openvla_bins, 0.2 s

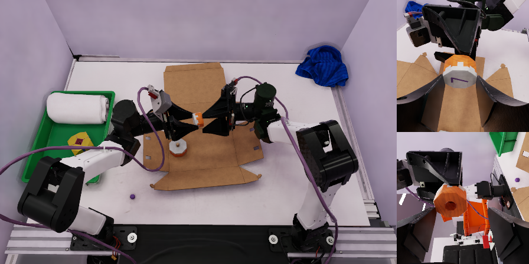R 24 -33 877, -100 1 1, 1 56 83, 72. L -17 -34 859, 97 -24 8, 24 80 -54, 42. Camera 943, 0 -52 -85

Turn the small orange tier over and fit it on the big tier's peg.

147 132 122 127 138 145 198 117 131 131 118 112 130 0
